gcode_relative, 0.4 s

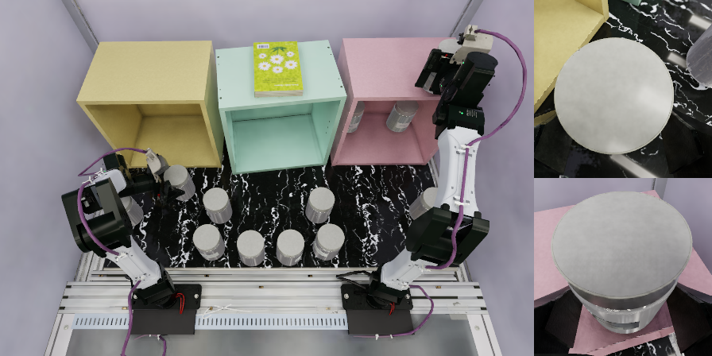R 499 -450 399, 95 -25 -17, -26 -97 0, 81. L 351 313 67, 46 -79 -41, -86 -51 1, 80. Camera -144 4 974, 49 1 -87, 0 -100 -1

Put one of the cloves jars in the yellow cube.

T1 G91 G1 X-9.8 Y3.4 Z21.5 A0.1 B0.6 C0.1 S49.4
T2 G91 G1 X6.2 Y7.8 Z44.3 A0.3 B0.7 C5.6 S49.7
